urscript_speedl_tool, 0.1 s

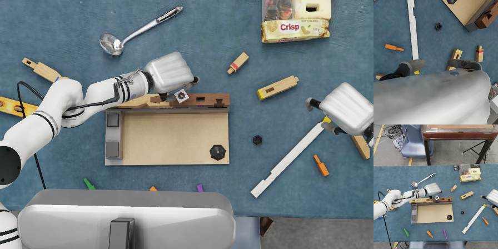R 311 919 161, -28 96 -1, -67 -19 72, 41, tips 3 95 122, -9 131 148, -17 78 93, -35 75 87, -51 83 81. L -17 968 230, 23 92 -31, 85 -3 53, 27, tips -2 90 119, 19 115 149, 18 80 75, 34 84 73, 51 87 68. Camera 1136, 0 99 15, 100 0 0

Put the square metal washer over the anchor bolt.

speedl(in_tool([0.000, 0.000, 0.000, 0.00, 0.00, 0.00]), a=5) # right
rq_move(143) # right
set_thumb([0.000, 0.000, 0.000]) # right
set_index([0.000, 0.000, 0.000]) # right
set_middle([0.000, 0.000, 0.000]) # right
set_ring([0.000, 0.000, 0.000]) # right
set_little([0.000, 0.000, 0.000]) # right
speedl(in_tool([0.026, 0.001, 0.013, 0.02, 0.02, -0.02]), a=5) # left
rq_move(255) # left
set_thumb([0.000, 0.000, 0.000]) # left
set_index([0.000, 0.000, 0.000]) # left
set_middle([0.000, 0.000, 0.000]) # left
set_ring([0.000, 0.000, 0.000]) # left
set_little([0.000, 0.000, 0.000]) # left
